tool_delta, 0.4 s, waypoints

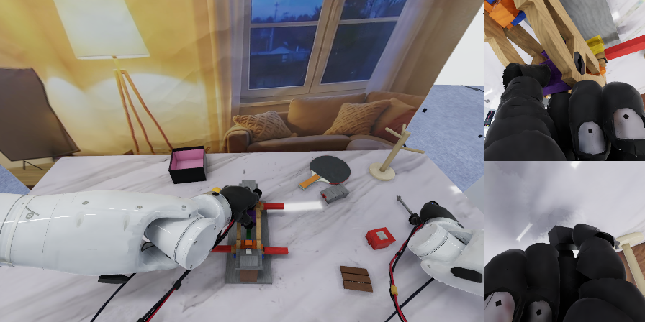R 527 578 335, -6 86 51, -99 1 -13, 13, tips -51 -118 188, -40 -138 195, -50 -116 104, -25 -109 113, -14 -106 107. L 16 482 300, 50 87 1, 3 -2 100, 14, tips -16 125 205, -5 135 201, -23 116 122, -2 109 119, 11 106 112. Camera 619, -1 69 72, 100 2 0

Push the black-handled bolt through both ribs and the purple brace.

R476628464471500453487t500500500i500500500l500500500 L500500500500500500486t500500500i500500500l500500500
